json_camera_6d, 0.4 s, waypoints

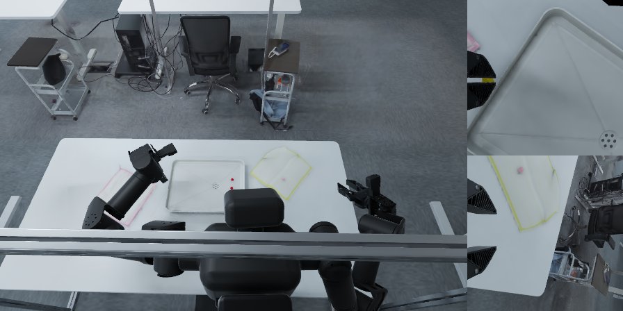R 496 127 1203, -29 -33 90, 93 -31 19, 41. L -332 116 1298, 15 51 85, 53 68 -50, 7. Camera 1246, -1 -55 -83
{"right": {"position": [0.496, 0.127, 1.203], "rotation": [-0.212, -0.894, -0.394, 0.933, -0.306, 0.191], "gripper": 0.041}, "left": {"position": [-0.332, 0.116, 1.298], "rotation": [0.832, -0.529, 0.167, 0.534, 0.682, -0.500], "gripper": 0.007}}

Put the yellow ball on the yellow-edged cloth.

{"right": {"position": [0.496, 0.127, 1.203], "rotation": [-0.212, -0.894, -0.394, 0.933, -0.306, 0.191], "gripper": 0.042}, "left": {"position": [-0.182, 0.086, 1.308], "rotation": [0.870, -0.493, 0.013, 0.420, 0.727, -0.543], "gripper": 0.007}}
